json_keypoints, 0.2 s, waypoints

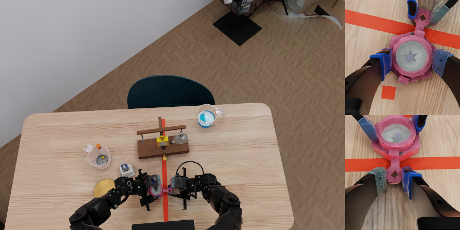R 250 -21 16, 5 79 -61, 100 -6 0, 22. L 254 42 31, 12 -57 -81, -98 -20 -1, 52. Camera -29 -26 1299, 44 -2 -90, -6 -100 -1
{"right": {"points": [244.7, -115.5, 89.7, 229.3, -19.8, 15.9, 271.2, -22.2, 16.1]}, "left": {"points": [239.1, 110.3, 128.2, 218.8, 34.9, 30.3, 289.0, 49.3, 30.9]}}

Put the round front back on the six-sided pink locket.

{"right": {"points": [243.7, -115.1, 88.9, 239.0, -20.0, 15.2, 259.0, -21.2, 15.1]}, "left": {"points": [245.0, 112.0, 125.5, 236.0, 42.8, 26.7, 267.5, 45.4, 27.0]}}
